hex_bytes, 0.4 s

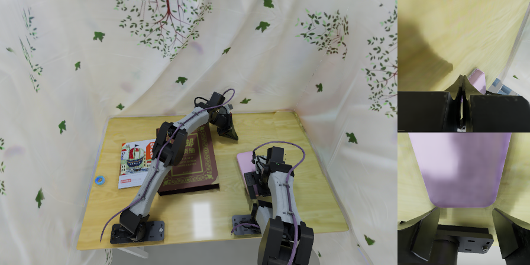R 230 877 288, -4 98 19, 98 1 18, 80. L 151 873 566, 75 66 -4, 65 -75 -11, 0. Camera 908, -2 83 56, 100 3 0

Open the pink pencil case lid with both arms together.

7F97F9801800800800133800800800800800800FFF
